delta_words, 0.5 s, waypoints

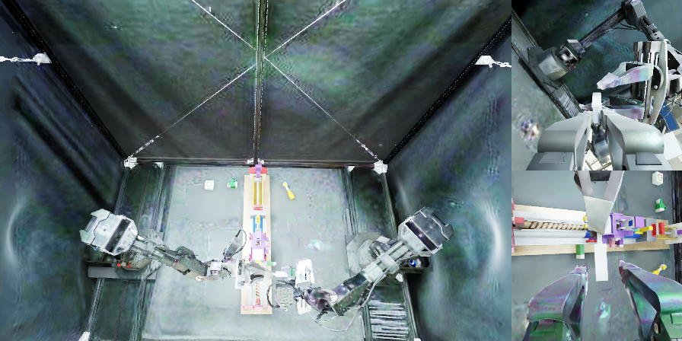R 117 950 108, -50 76 40, 1 -46 89, 29. L 66 961 111, 100 0 -1, -1 -86 -50, 8. Camera 1216, 2 89 45, 100 -2 0

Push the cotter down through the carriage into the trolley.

R left 4 down 8 away 3 tipaway 0 open 1 L close 8
